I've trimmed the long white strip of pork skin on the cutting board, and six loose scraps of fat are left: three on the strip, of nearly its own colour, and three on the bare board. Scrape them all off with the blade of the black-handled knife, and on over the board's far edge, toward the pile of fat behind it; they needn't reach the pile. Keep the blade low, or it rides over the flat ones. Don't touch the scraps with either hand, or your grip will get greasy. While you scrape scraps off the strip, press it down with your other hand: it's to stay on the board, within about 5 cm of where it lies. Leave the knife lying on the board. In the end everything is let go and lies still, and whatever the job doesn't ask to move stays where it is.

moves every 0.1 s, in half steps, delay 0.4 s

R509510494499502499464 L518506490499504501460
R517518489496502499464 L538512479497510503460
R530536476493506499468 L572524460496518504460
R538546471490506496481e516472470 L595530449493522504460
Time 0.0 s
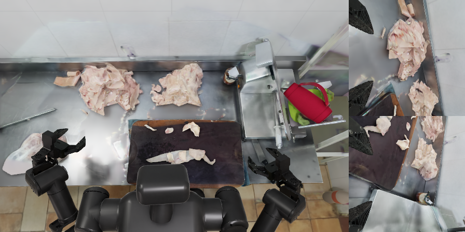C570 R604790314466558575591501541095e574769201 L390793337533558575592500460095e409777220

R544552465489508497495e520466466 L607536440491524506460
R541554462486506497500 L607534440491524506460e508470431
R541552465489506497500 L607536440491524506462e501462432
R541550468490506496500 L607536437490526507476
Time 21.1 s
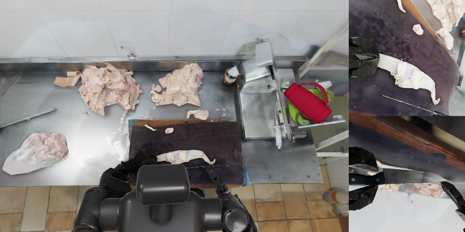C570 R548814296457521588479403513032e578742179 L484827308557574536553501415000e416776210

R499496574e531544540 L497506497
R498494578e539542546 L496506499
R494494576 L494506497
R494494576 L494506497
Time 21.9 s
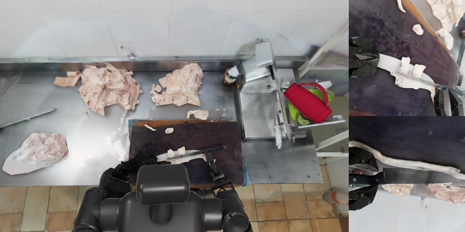C570 R548815321466521591481403515032e582755189 L484827308557574536553501415000e416776210

R498496510 L497506497
L497506497
L494506497
L494506497
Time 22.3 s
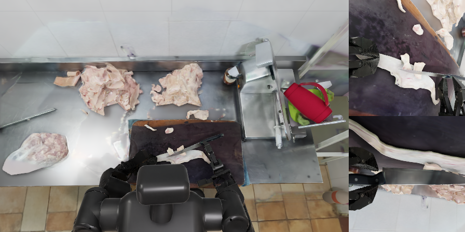C570 R547814330464520591480403514032e584760196 L484827308557574536553501415000e416776210

L497506497
L497506497
L494506497
L494506497
L497506497
L497506497
L494506497
L494506497
R500488500 L497506497
R500476500 L497506497
R508470500492504500490 L494506497
R516472499482508498490 L494506497
R524486502467514498490 L497506497
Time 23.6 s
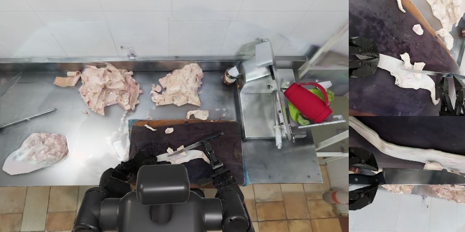C570 R546813331464520591481403514032e584760196 L484827308557574536553501415000e416776210

R530504502458520500490 L497506497
R532508505453522501490 L494506497
R532508507453522501490 L494506497
R534502512458522500490 L497506497
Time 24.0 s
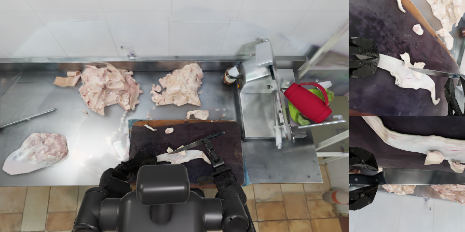C570 R549810331469534589482406529032e584759194 L484827308557574536553501415000e416776210

R531502514458522500490e504546558 L497506497
R528502514456522501490e508554579 L494506497
R524500519456520501490 L494506497
R525500520458520500490 L497506497
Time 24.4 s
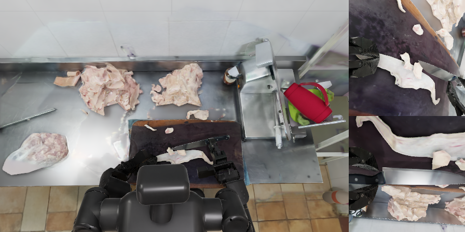C570 R556814330483564575489424563032e583763199 L484827308557574536553501415000e416776210

R528500523458522500490 L497506497
R527502521456522501490 L494506497
R527502524459522501490e514520634 L494506497
R529504524458522500490e582474646 L497506497
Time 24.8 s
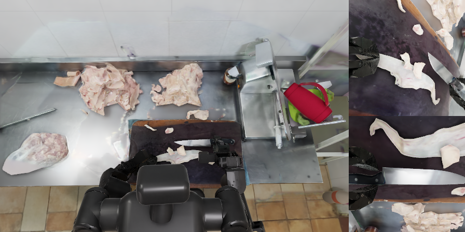C570 R562817330493587549501451587032e583773215 L484827308557574536553501415000e416776210

R534506520455522497490 L497506497
R538514519468514493490 L494506497
R549520513479508487490e554444575 L494506497
R521528507490504496490e518476533 L497506497
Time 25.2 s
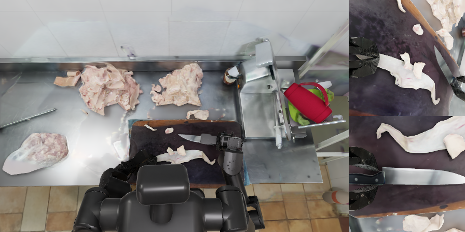C570 R566820331495598517518484597032e587775239 L484827308557574536553501415000e416776210

R510526507 L497506497
R506516500499500499519 L494506497
R503508497499500499519 L494506497
R501504499500500500517 L496506496
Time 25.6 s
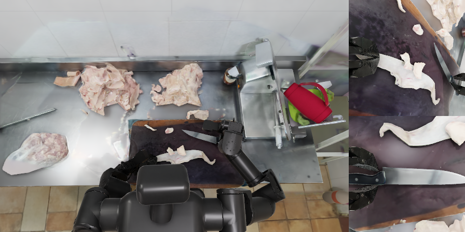C570 R571825333498600500524500597031e602765257 L484827308557574536553501415000e416776210

R501502499500500500508 L497506497
L496508499
L494508497
L496506496
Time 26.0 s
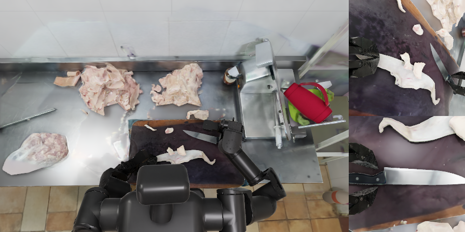C570 R571827334499600500524500597047e603765258 L484827308557574536553501415000e416776210

L496506496
R501500499503500509500 L494506497
R500500500504500518500 L494508497
R504498499507502533500e536474454 L497508497
R506498497509502544500e537474435 L496506496
R518494496512502544500 L494506497
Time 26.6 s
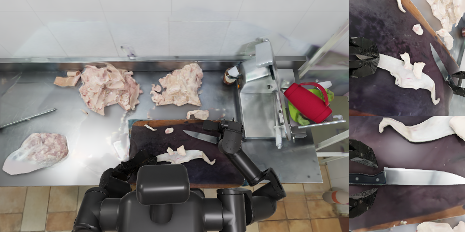C570 R571827333496600501524500597049e604764256 L484827308557574536553501415000e416776209

R517500492512502547500 L494508497
R513502490511502551500 L496508496
R514504492509504550500 L496506496
R513504496507506538500 L494508497
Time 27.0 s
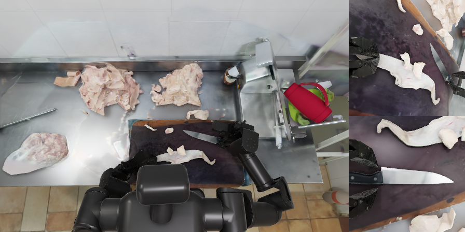C570 R570825334464593509522499598049e607762246 L484827308557574536553501415000e416776209

R509504497505504526500 L496508499
R503502500503502511500 L496506496
L496506496
L494508497
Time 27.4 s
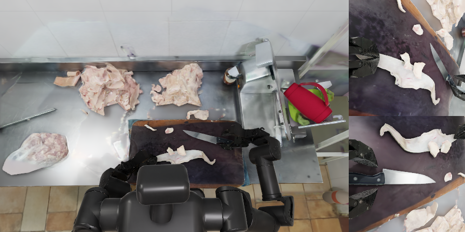C570 R572824333439578514523500597049e606764238 L484827308557574537553501415000e416775209

L494508497
L496508496
L496508496
L494508497
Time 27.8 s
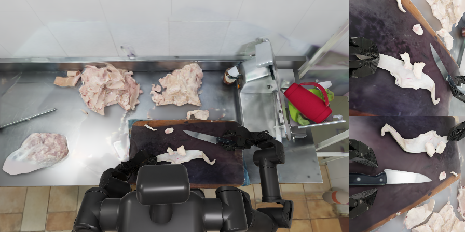C570 R572825333435575516523500597049e604765237 L484827308557574537553501415000e416775209

L494506497
L496506496
L496508496
L494508497
L494508497
L496508496
R497504500 L496508496
R494510503 L496508496
R493514501 L494508497
R492516500 L494508497
R494510500499500501460 L496508496
R497504500499500501460 L496508496
R500502500500500500460 L496508496
R500506497500500500470 L494508497
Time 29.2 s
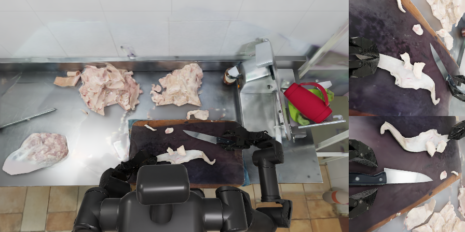C570 R571827333435575516524500597045e604765238 L484827308557574537553501415000e416775209

R500506497500500500470 L494508497
R500506497500500500470 L496508496
R500504497 L496508496
R500504497 L496508496
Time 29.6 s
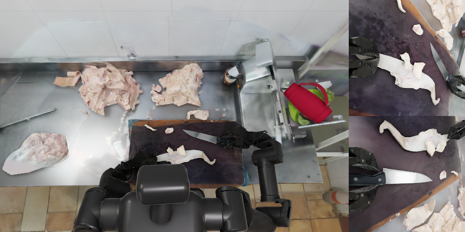C570 R571827334435574516523499597032e604766238 L484827308557574537553501415000e416775209

R500506497 L494508497
R500506497 L494508497
R500504497 L496508496
R500504497 L496508496
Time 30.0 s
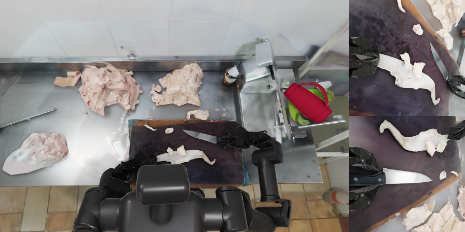C570 R571827334435574516523499597032e604765237 L484827308557574537553501415000e416775209

R500506497 L496508496
R500506497 L494508497
R500504497 L494508497
R500504497 L496508496
R500506497 L496508496
R500506497 L496508496
R500504497 L494508497
R497486491 L494508497
R493466487 L496508496
R486448480514496497490 L496508496
R483442477528492492490 L496508496
R478460466540490489490 L494508497
R473474462550488488490 L494508497
R474482456551486486490 L496508496
R476482456551488486490 L496508496
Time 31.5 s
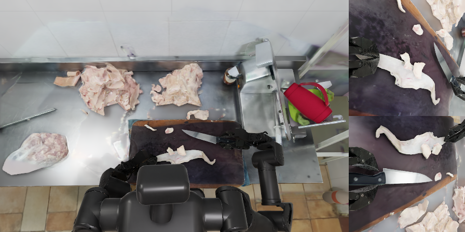C570 R568817331438574525520485597032e602764228 L484827308557574537553501415000e416775209

R476482459552488488490 L496508496
R476484456550488488490 L494508497
R476482459550488488490 L494508497
R476478462552488488490 L496508496
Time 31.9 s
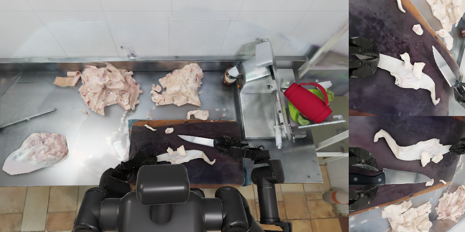C570 R563813326441568544509451587032e597763213 L484827308557574537553501415000e416775209

R478480463552488488490 L496508496
R481480463550490488490 L496508496
R481480466551490489490 L496508496
R480482469554490489490e449500474 L494508497
